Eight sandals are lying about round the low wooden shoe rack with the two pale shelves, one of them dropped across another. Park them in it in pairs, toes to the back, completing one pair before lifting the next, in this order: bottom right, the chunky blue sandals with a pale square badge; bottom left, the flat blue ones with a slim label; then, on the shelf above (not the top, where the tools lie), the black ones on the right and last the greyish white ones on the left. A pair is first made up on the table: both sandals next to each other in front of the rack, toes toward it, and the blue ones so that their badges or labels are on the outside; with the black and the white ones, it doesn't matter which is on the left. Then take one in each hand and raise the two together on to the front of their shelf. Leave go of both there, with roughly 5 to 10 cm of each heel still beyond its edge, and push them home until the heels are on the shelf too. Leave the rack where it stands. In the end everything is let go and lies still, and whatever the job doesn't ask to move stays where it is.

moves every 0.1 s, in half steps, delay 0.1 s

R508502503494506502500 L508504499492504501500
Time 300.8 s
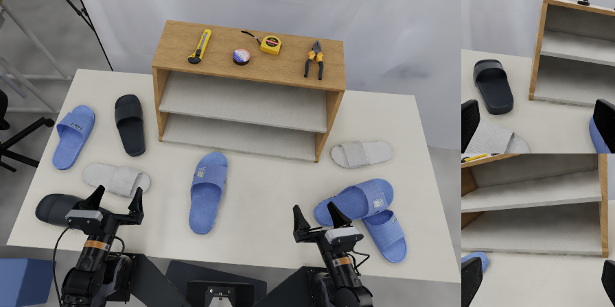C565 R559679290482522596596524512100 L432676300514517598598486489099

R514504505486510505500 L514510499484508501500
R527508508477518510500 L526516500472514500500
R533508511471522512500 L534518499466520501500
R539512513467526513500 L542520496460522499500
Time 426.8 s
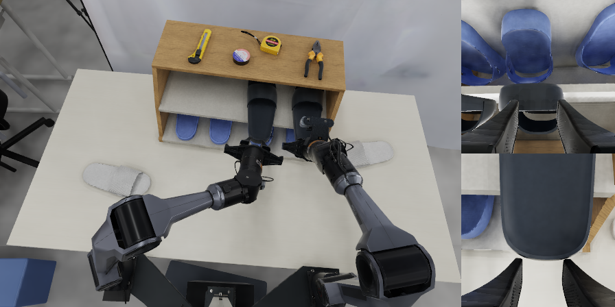C565 R563689338508586550599500484032 L524684341519556581403499523032

R511502563 L516514575
R510502547 L511518557
R509502541 L508520547
R509504537 L510520543
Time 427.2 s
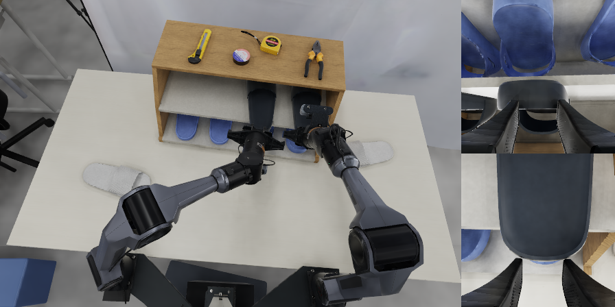C565 R564689347508586550599500484032 L526684351519556581403499523032

R509504535 L509520541
R508502529 L507520538
R506502520 L504522526
R505502518 L506522522
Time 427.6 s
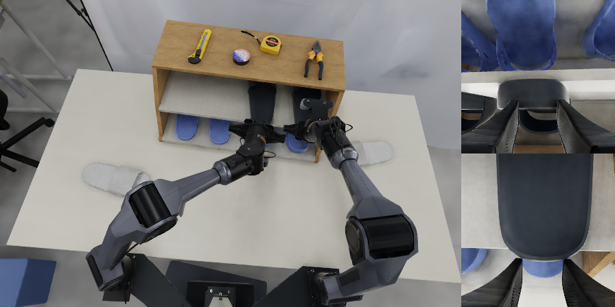C565 R565689351508587549599500484032 L527683357519556581403499523032

R506502520 L506522522
R506502522 L506520524
R508504521 L504522526
R508502521 L504522526
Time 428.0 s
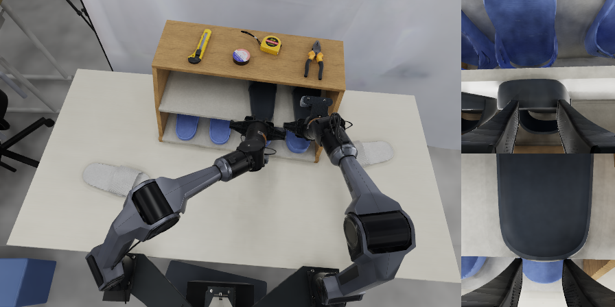C565 R565689353508587549599500484032 L527683359519556580403499523032

R505502518 L504522522
R505504514 L503522516
R505504510 L503522512
R505502508 L503522510
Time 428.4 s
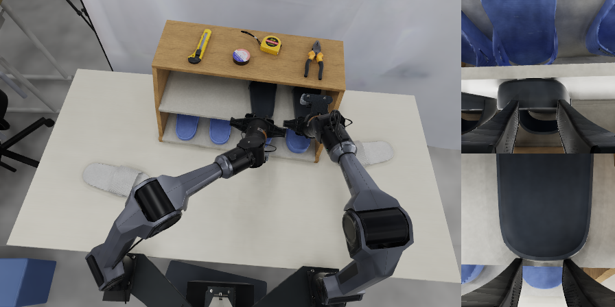C565 R565689355508587549599500484032 L528684361519556580403499523032

R505502508 L503522508
R505502508 L501520506
R504502506 L500520504
R504502504 L498518502
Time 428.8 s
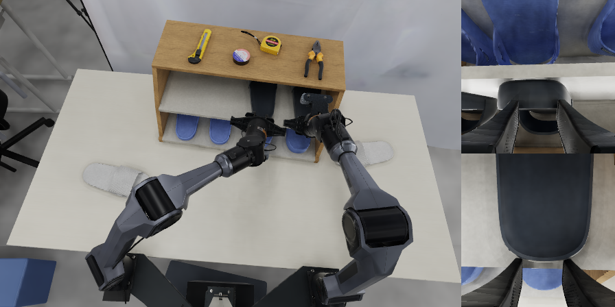C565 R565689355508587549599500484032 L528684362520556580403500524032

R502502502 L498516500
L498514498
L498512498
L498512498
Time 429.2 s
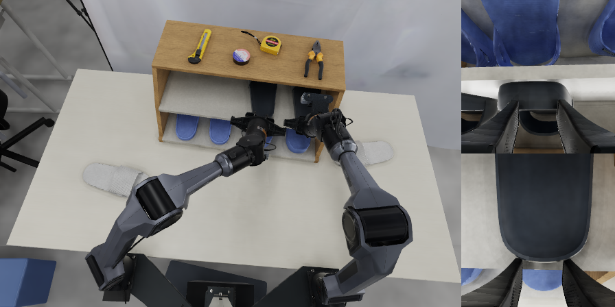C565 R566689355508587549599500484032 L528684362520556580403500524032

L498510498
L498510498
L498508500
L498508498
L498506498
L498506498
R496494478 L494502474
R492490454 L492496451
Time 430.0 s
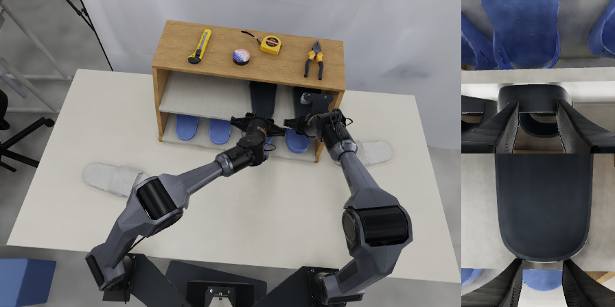C565 R566689355508587549599500484032 L528685362520557580403500524032

R495488442500498500500 L483492435496494498500
R495486440498496498500 L478468428495490492500
R506490455494494497500 L461444439493482487500
R517496466490494497500 L442434451491474483500
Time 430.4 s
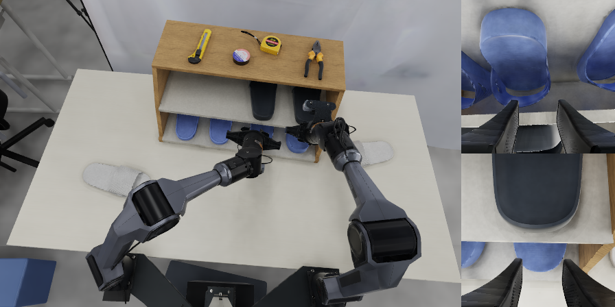C565 R566688348508587549599500484032 L523693351514564575402498520032

R518498474490494497500 L449440466491476483500
R524502476488496497500 L441450471491476485500
R526500480488496497500 L434456475489474485500
R527500482490496497500 L430456480491474485500
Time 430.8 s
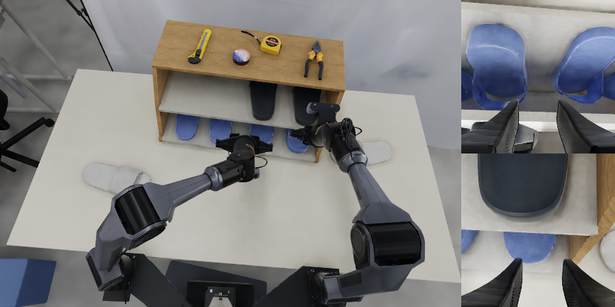C565 R570688346508589545599497486032 L514692346508570571400503508032

R529500486490496497500 L424458482491472485500
R531504485488494497500 L422460482491472485500
R531506487488494497500 L422462484491472485500
R533508487486496497540 L420464485491472485540
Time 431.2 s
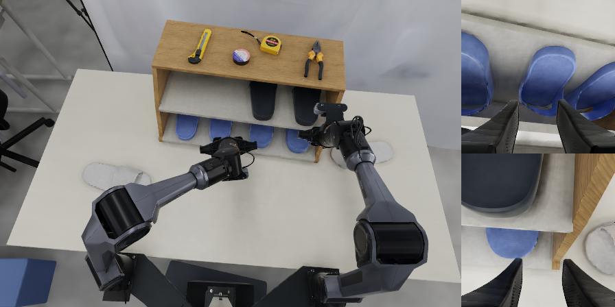C565 R576688345510590542599495489032 L501692343500576564401507492032

R533510487488496497540 L418466485491472487540
R533508487488496497540 L418466485491472487540
R533510487488494497534 L418468485491472487533
R533510489488494497521 L418470485493472487520
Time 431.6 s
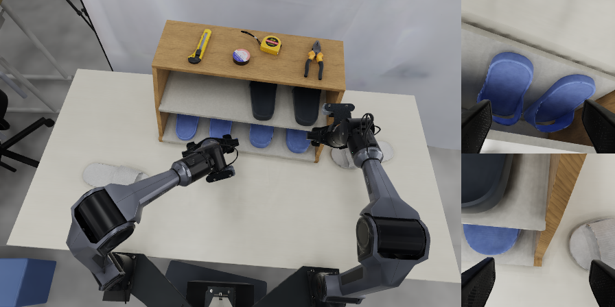C565 R584690344512592537599491491091 L485694340492583555404509473091

R531510489488494499508 L419470487493472487507
R533510489486494499500 L417472487493472489500
R533508489486494499500 L417474487493472489500
R533508489486494497500 L416474485493472489500
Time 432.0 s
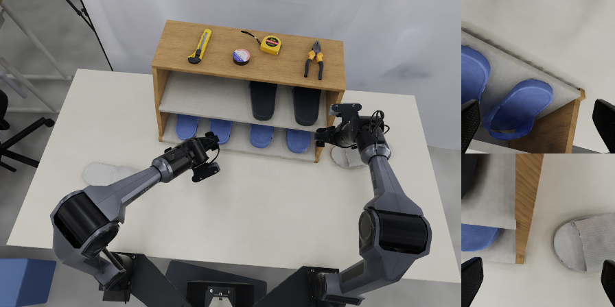C565 R590691344512593534599489493098 L472695338487587547410510458098

R531508489488494497500 L416476485495474488500
R531510489488494499500 L417476487495474490500
R531510489488494499500 L417478487495474490500
R519508490490496499500 L445474493499482492500
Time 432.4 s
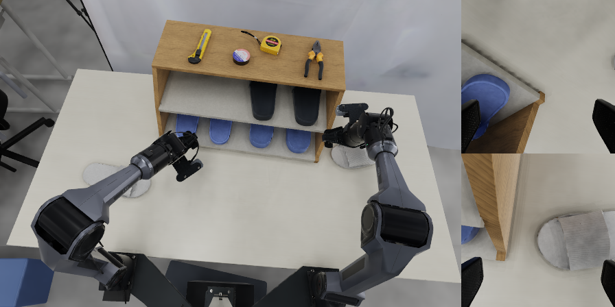C565 R596693343513595530599487496098 L458697335484591537419509442098

R517508491490496499500 L445474491499482494500
R519508492490494499500 L437476489499480494500
R527508492488494497500 L423478486497476492500
R519506492490494499500 L445476491499482494500
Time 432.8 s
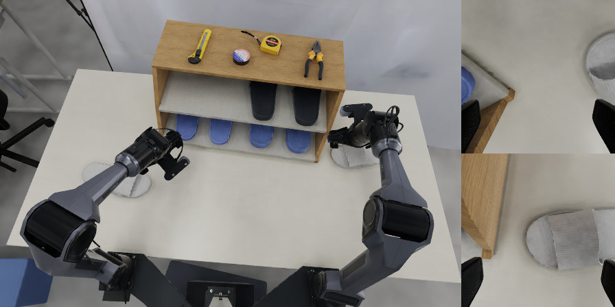C565 R601694343514595527599486499098 L447698333482594530427507432098

R519508492488494497500 L445476491499482494500
R522508494488494497500 L437478489499480494500
R528510494486492495500 L421482487499476494500
R519508492488494497500 L443478491502482496500
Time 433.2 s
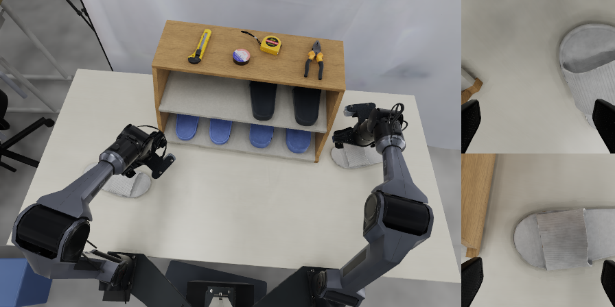C565 R605695344515596523599484501098 L436700331481596522437505423098

R517508493488494495500 L443478491502482496500
R518510497488494495500 L437480489500480496500
R522510498485492493500 L421484487498476494500
R516508495488494495500 L441480489502482496500
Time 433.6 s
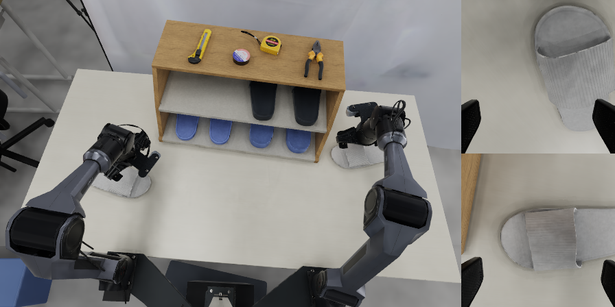C565 R609697345517597520598482505098 L424701328481597515448503415098

R512508495487492493500 L443482489502484498500
R508508497487492493500 L443482489502484498500
R508508499485492493500 L441482491502482498500
R504506500487492493500 L447482492500484498500
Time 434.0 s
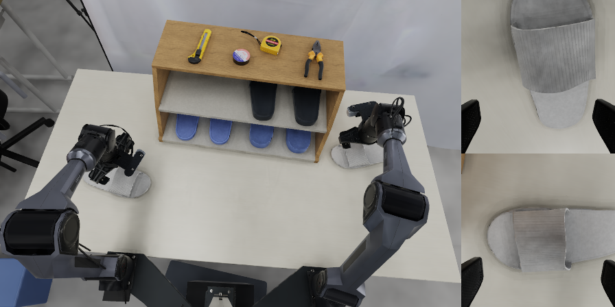C565 R613699346520597516597478509098 L414702326482598510459501409098

R498504496490494495500 L468482497502492500500
R494502497490494497500 L474482500502494500500
R492502497490494497500 L476480504504494502500
R490502497492494497500 L476480504504494502500
